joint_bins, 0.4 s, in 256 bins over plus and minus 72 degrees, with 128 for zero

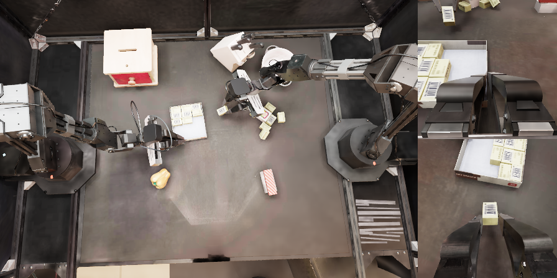R joints -36 14 34 77 37 -122, 147 -56 46, -24 69 -68, 93 36 3, 19. L joints 10 14 66 4 -53 1, 52 95 28, 9 -90 -42, -99 -11 1, 1. Camera -146 15 917, 22 -1 -98, -4 -100 0

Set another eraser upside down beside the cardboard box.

128 132 127 128 128 127 22 127 128 128 128 128 128 0
